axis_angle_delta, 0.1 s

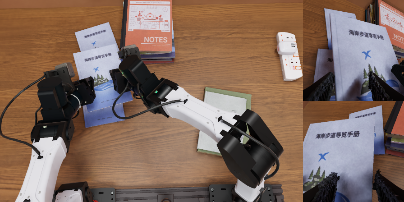R 387 128 150, 60 52 -61, 39 -85 -34, 43. L 350 236 161, 79 -18 -58, 8 -92 39, 43. Camera 32 35 897, 32 -1 -95, -3 -100 0

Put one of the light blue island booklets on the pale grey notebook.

right position: -4.4 -2.5 3.1; rotation: 0.86 0.09 0.50 7.7; gripper: 4.3
left position: -1.7 -7.4 1.2; rotation: -0.43 -0.11 -0.90 9.6
